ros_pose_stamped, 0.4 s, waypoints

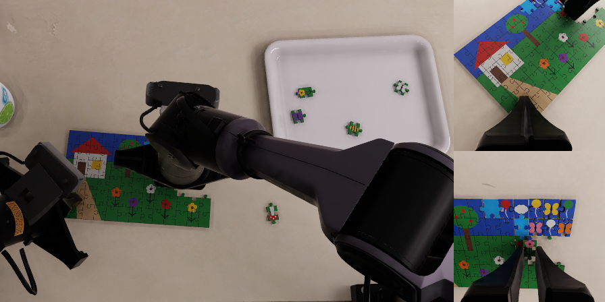R 191 -6 22, 0 1 -100, -4 -100 -1, 13. L 150 136 15, 33 -41 -85, -74 -67 3, 0. Camera -6 4 836, 28 -9 -96, 2 -100 9
right_pose: {position: {x: 0.1909, y: -0.0058, z: 0.0220}, orientation: {x: -1.000, y: 0.018, z: -0.001, w: 0.003}}
right_gripper: {position: 0.0133}
left_pose: {position: {x: 0.1502, y: 0.1362, z: 0.0152}, orientation: {x: 0.882, y: -0.384, z: 0.244, w: 0.125}}
left_gripper: {position: 0.0000}

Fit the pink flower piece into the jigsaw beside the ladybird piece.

right_pose: {position: {x: 0.1906, y: -0.0112, z: 0.0175}, orientation: {x: -1.000, y: 0.016, z: -0.002, w: -0.001}}
right_gripper: {position: 0.0068}
left_pose: {position: {x: 0.1464, y: 0.1410, z: 0.0112}, orientation: {x: 0.887, y: -0.386, z: 0.227, w: 0.117}}
